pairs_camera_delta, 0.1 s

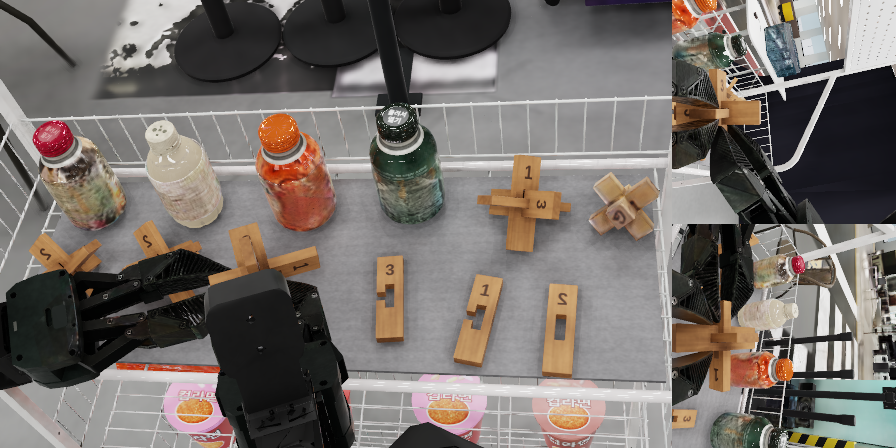R -59 59 716, -19 -44 88, 96 -28 7, 24. L -94 49 732, 96 -26 4, 25 85 -46, 8. Camera 733, -19 -58 -79

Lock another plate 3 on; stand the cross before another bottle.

R: position x=+9 y=-1 z=+0 rotation rx=+0.0 ry=+0.3 rz=+0.1 grip=-24 | L: position x=+0 y=+0 z=+0 rotation rx=+0.1 ry=+0.2 rz=+0.1 grip=-8
